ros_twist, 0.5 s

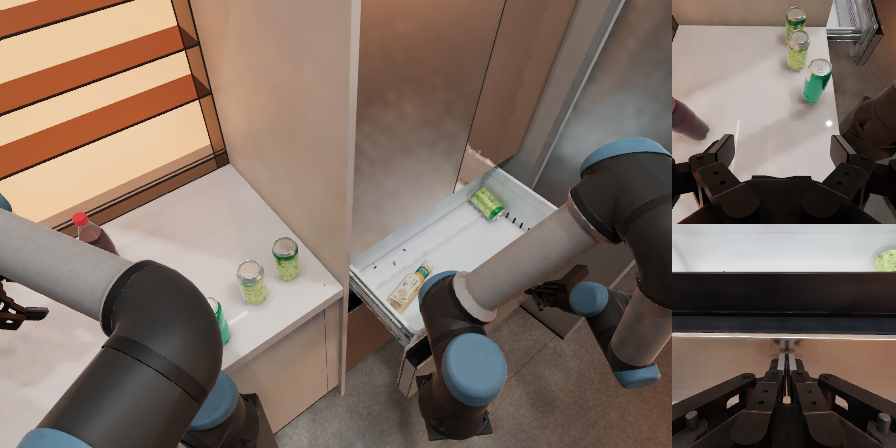R 297 -568 213, 65 41 -64, 53 -85 -1, 1. L 168 527 609, 33 -53 -79, -85 -53 0, 85. Camera -296 42 1312, 63 -7 -78, -11 -99 0

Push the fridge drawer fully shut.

right_twist: {linear: {x: 0.192, y: 0.120, z: -0.004}, angular: {x: 0.00, y: 0.00, z: 0.00}}
right_gripper: {position: 0.000}
left_twist: {linear: {x: 0.000, y: 0.000, z: 0.000}, angular: {x: 0.00, y: 0.00, z: 0.00}}
left_gripper: {position: 0.085}
